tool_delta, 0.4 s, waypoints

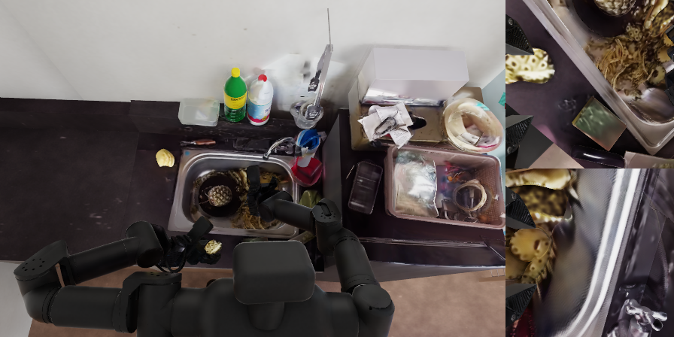R 74 1376 488, 21 75 62, 96 -28 2, 64. L -136 1232 165, 39 91 14, 67 -18 -72, 69. Camera 1329, 1 93 37, 100 -1 0

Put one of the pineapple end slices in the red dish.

R483486552540512520499 L500500500500500500501
